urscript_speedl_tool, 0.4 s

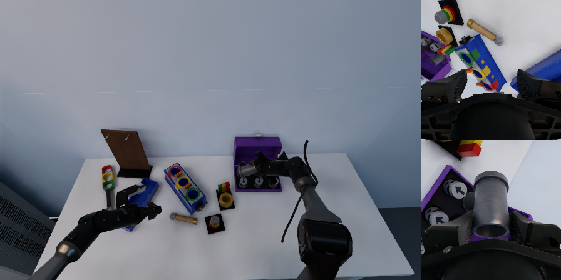R 184 739 508, -46 73 51, -50 -69 53, 44. L -219 745 319, 40 79 46, -87 48 -7, 78. Camera 916, 0 74 67, 100 0 0

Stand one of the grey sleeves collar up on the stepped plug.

speedl(in_tool([0.080, 0.009, 0.008, -0.48, 0.32, 0.89]), a=5) # right
rq_move(177) # right
speedl(in_tool([-0.072, -0.210, 0.149, 0.43, 0.52, -0.81]), a=5) # left
rq_move(56) # left
